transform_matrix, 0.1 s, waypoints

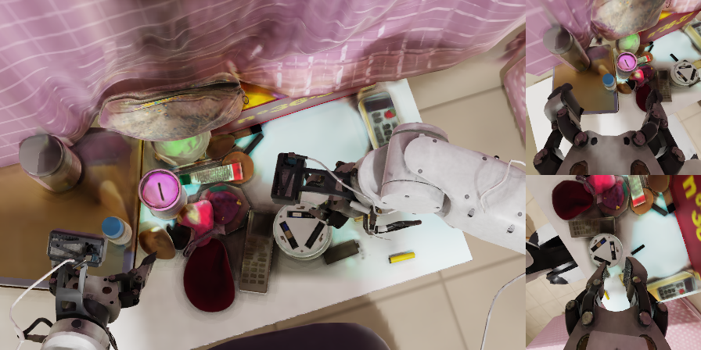R 370 -132 122, 8 45 -89, 92 -37 -11, 29. L 352 178 205, 76 -25 -60, -33 -94 -3, 114. Camera 186 -8 1288, 20 -4 -98, -21 -98 0
right matrix: 0.379 0.922 0.082 0.370 0.810 -0.373 0.452 -0.132 0.447 -0.105 -0.888 0.122; gripper: 0.029
left matrix: 0.555 -0.331 0.763 0.352 -0.220 -0.943 -0.249 0.178 0.802 -0.030 -0.596 0.205; gripper: 0.114

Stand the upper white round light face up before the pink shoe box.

right matrix: 0.420 0.901 0.107 0.373 0.750 -0.411 0.518 -0.147 0.511 -0.137 -0.849 0.150; gripper: 0.048
left matrix: 0.616 -0.408 0.674 0.359 -0.304 -0.912 -0.275 0.149 0.727 -0.036 -0.686 0.211
